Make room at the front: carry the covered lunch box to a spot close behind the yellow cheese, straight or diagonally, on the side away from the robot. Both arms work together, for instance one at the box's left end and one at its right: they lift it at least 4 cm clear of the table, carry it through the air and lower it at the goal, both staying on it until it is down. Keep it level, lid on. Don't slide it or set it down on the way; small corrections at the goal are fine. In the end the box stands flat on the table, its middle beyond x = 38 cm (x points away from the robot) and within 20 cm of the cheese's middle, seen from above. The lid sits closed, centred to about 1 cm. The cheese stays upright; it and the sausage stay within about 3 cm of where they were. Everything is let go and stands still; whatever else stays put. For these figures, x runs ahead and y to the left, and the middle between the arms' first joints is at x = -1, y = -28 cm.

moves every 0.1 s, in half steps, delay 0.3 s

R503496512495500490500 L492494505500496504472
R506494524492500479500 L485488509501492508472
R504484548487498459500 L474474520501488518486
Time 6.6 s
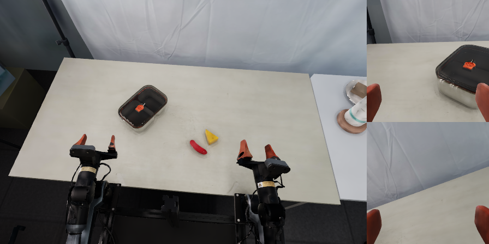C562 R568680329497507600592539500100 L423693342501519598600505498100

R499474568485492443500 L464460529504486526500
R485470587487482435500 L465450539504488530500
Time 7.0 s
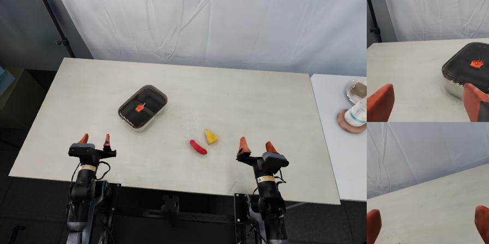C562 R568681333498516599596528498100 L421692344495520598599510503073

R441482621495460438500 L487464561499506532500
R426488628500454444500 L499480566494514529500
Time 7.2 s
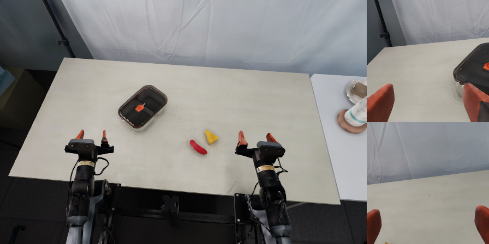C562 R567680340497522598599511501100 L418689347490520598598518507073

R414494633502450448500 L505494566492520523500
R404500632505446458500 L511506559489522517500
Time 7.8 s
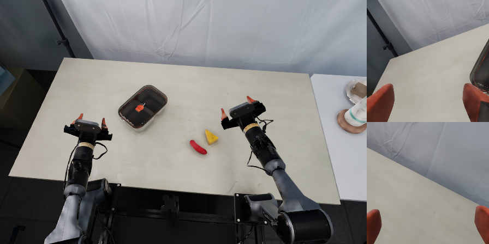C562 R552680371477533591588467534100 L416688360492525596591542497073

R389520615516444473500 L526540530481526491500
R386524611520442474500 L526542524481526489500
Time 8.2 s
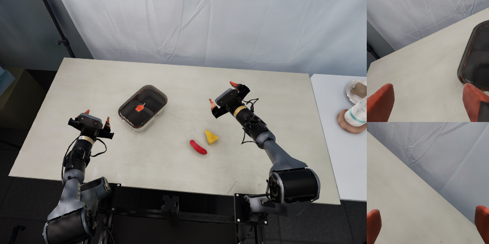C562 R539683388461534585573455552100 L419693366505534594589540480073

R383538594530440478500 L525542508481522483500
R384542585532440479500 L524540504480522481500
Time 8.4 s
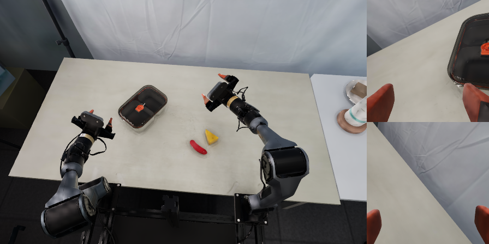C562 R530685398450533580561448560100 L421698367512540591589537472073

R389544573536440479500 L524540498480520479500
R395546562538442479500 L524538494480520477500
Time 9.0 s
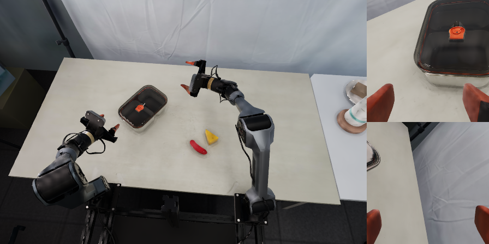C562 R503697421421526555518423562100 L427710367534553578585517451073

R458530501527470486500 L513514491489510485500
R470524496521478488500 L510510495491506487500
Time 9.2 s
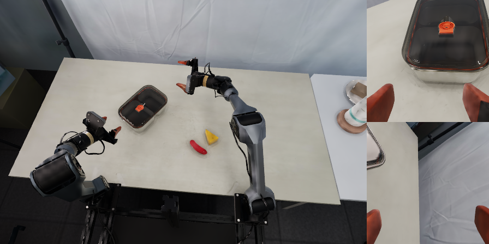C562 R497701425415524546506416554099 L429713365542555573583510445073

R484514495511486493500 L506504500495502490500
R490508497506492498500 L502500502498500494500
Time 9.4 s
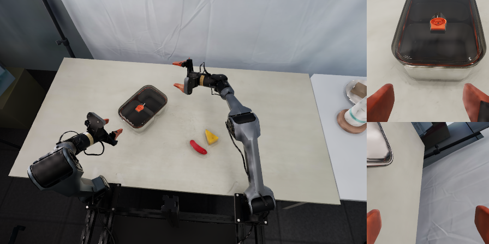C562 R492704426411523539497411546099 L430715364547555569581504442073

R496504496
R498502496
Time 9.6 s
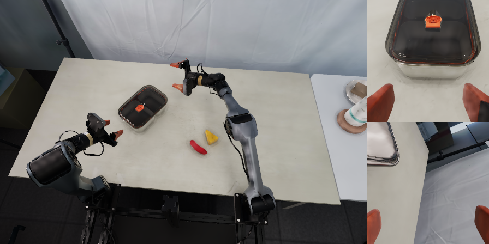C562 R490706426410524536492409541099 L431716363549556567580500440073

R498500498
hold
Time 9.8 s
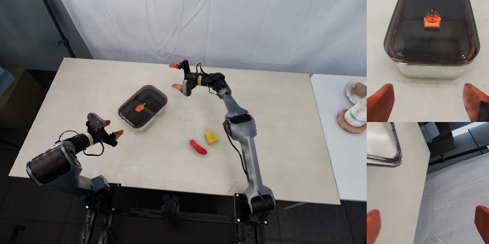C562 R490706426409524534490408539099 L431716363550556566580500440073

hold
hold
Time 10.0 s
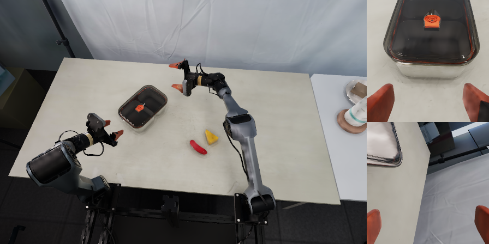C562 R490706426409524534490408539099 L431716363550556566580499440073

hold
hold
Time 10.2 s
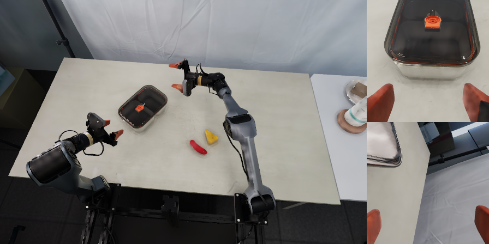C562 R490706426409524534490408539099 L431716363550556566580499440073

hold
R490514497 L502516502
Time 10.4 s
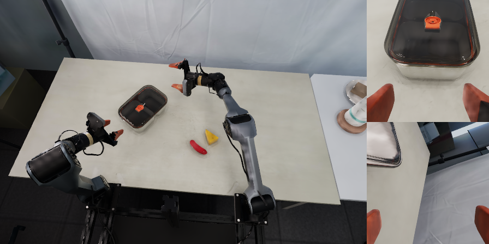C562 R490706426409524534490408539099 L431716364550555566580499440073

R484526495 L504530502500502500500
R473542494 L506546506
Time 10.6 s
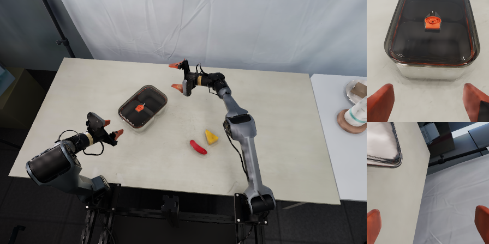C562 R490706426409524534490408538099 L431716364550555566580498441073

R467552495498502500500 L510556505500504502500
R463556493 L517560507
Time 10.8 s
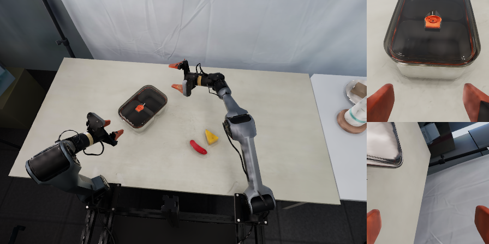C562 R489707426409524533490408539099 L431717364551555566580497441073

R463554491498506500500 L519562509500506502500
R461546485498506500500 L525554514500506502500
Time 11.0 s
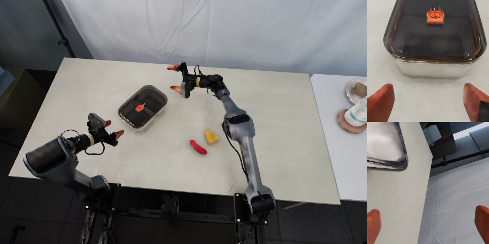C562 R487710425408524532489408538099 L431720365551555566580498440073

R462538481498506500500 L532548522500508502500
R468524478 L530530526
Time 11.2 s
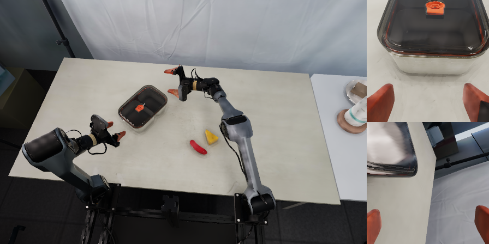C562 R483715423408525532489409539099 L432725366552555565579498439073

R472510478 L526514530
R481494483 L520504526
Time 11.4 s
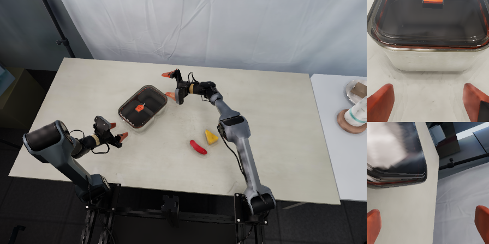C562 R480719421409525532489409540099 L434730367553556564578497437073

R485486489504504500500 L516502521
R474484476502498502500 L516494519504500500500
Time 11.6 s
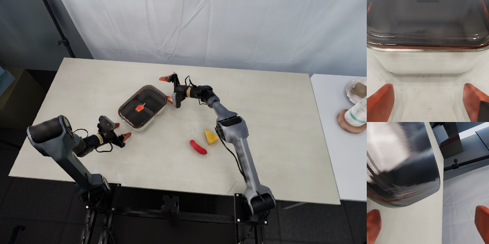C562 R477723419409526532489410542099 L437733369554556563577497436073

R457486457498490504500 L518488519508502499500
R454486455496488506500 L515486515508504499500
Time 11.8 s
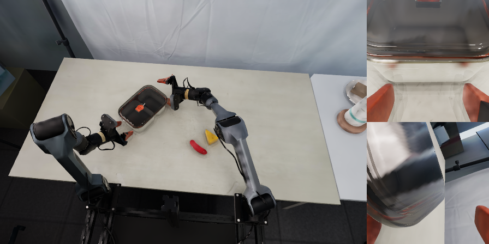C562 R475723417409526532489410542099 L439733371554556563577497436073

R435486433493480509500 L517480517510506497500
R415484408489472513500 L520472521514506495500
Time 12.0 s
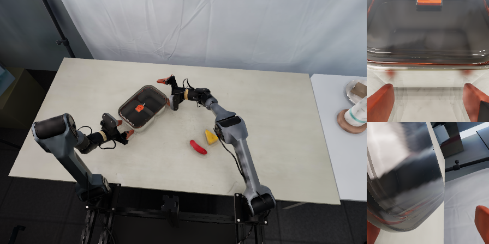C562 R475723416409526533489409541099 L439733372554556563577498436073

R414484406489470513500 L522472520514506495500
R415478410489472513500 L522466520514506495500
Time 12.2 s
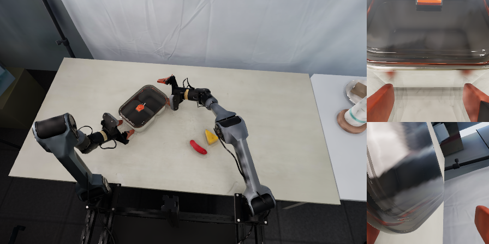C562 R475723417410527534489409541099 L440733373554556563577498436073

R415472410491470513500 L522462522516506495500
R415454410491470515500 L522446522516508495500
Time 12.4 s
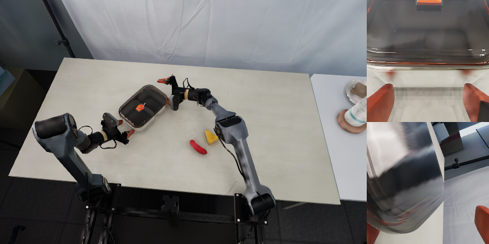C562 R476723417410526534489409541099 L440733373554556563577498436073

R413438411491470517500 L524432522517508493500
R413418409491470515500 L524414520515508493500
R413424409491470515500 L526424520517508493500
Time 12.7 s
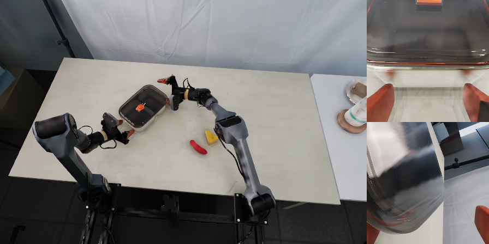C562 R476723417410526534489409541099 L440733373554556563577498436073

R412418407491468515500 L525420516515508493500
R412434407489468515500 L525436516515508493500
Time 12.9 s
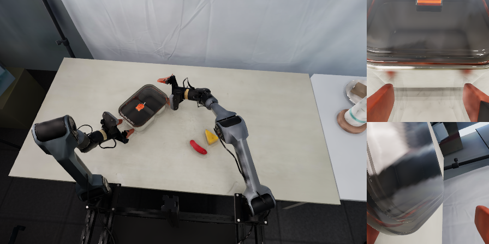C562 R476721417410526534489409541099 L440731373554556563577498436073

R412422407489468515500 L525424512513508493500
R412428407491468515500 L525434514513510493500
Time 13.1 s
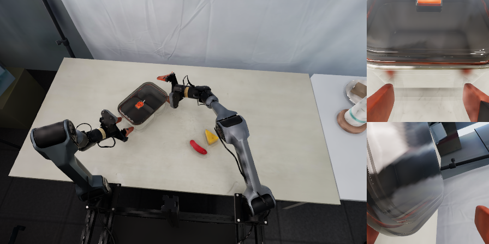C562 R476718417410526535489409540099 L440727373554555563577498437073

R412434407491468515500 L525444516513508493500
R412420407491468515500 L525434512513510493500
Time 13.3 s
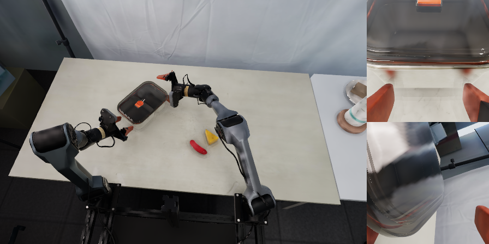C562 R476716417410527535489409541099 L440725373554556563577498437073

R412426407491468517500 L525438512513508493500
R412432407491468517500 L525446512513508493500
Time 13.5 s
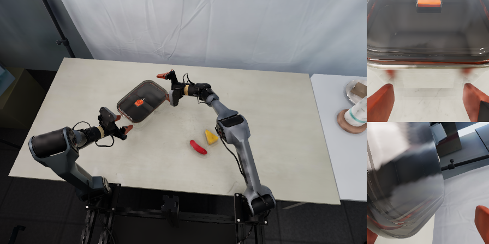C562 R476714417410527534488410541099 L440723373554556563577498437073

R412428407491468517500 L525446512512508495500
R412434407491468517500 L525450510512510495500
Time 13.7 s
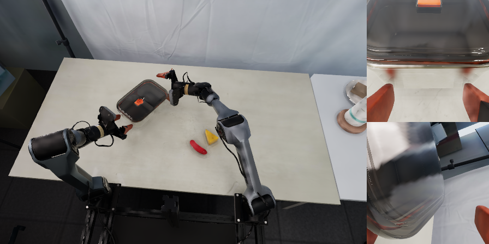C562 R476713417410528534488410541099 L440721373554556563577497436073

R412424407491468515500 L525442510512510495500
R412428407491468515500 L525448510512508495500
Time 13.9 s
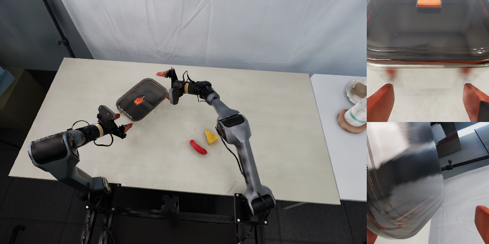C562 R476711417410527534488410541099 L440719373554555563577497437073

R412434407491468517500 L525456510511508493500
R414442406491468517500 L525462510512508495500
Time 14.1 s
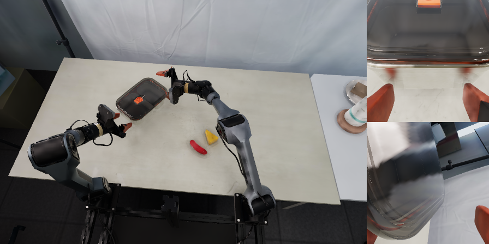C562 R475710417410528534488410541099 L440717373554556563577497436073

R414446406491468517500 L525466510512510495500
R414446406491468517500 L525466510512510495500
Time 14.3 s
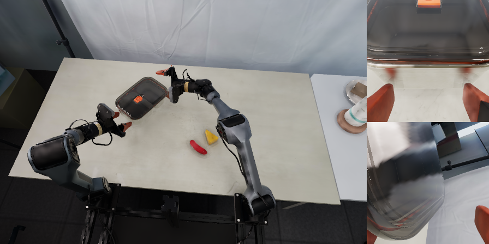C562 R475708417410528534488410541099 L440716373554556563577497437073

R414446406491468517500 L525466510512510495500
R412446407491468517500 L525466510514508495500
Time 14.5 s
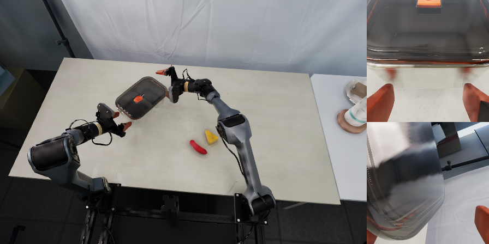C562 R475708417410528534488410541099 L440716373554556563577497437073

R412446407491468517500 L525466510514508495500
R424444408491472517500 L535468511512512495500
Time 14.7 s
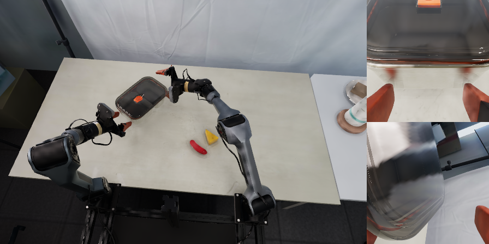C562 R475708417410528534488410541099 L440715373554556563577497436073

R437442409491474517500 L543470515511514493500
R463440411491480517500 L564470519511518493500
R481440415493484519500 L580470524511522493500
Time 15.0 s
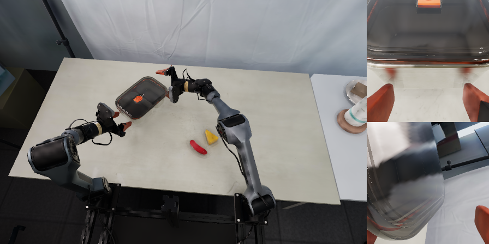C562 R475708417410528534488410541099 L440715373554556563577497436073

R506440419494490521500 L599470528511526493500
R520442424494494521500 L611468531511528493500
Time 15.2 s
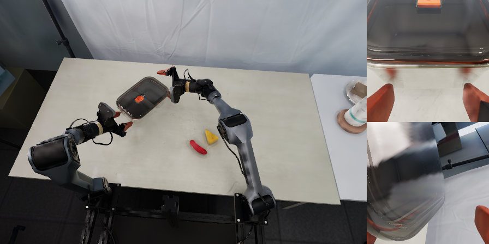C562 R478708417411529535487410541099 L441715374555556562576497435073

R528442428496496520500 L619466531511530491500
R531442429496496520500 L621464531511530491500
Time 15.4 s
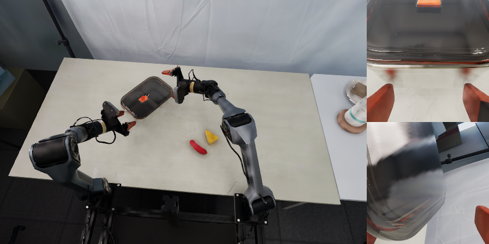C562 R482707416412530537488410542099 L445715374557556560574497433073

R529444434498496522500 L625464528509532489500
R529446436498496522500 L626464526509532489500
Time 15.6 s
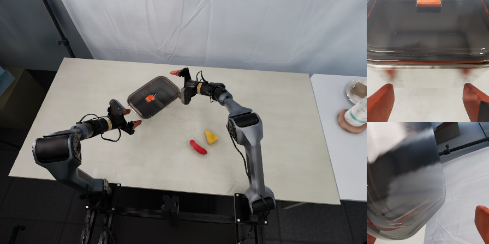C562 R494707416416530544491410543099 L453716377561556556568498427073

R529448440500498522500 L628464524509532489500
R529448441500498522500 L630464520507532491500
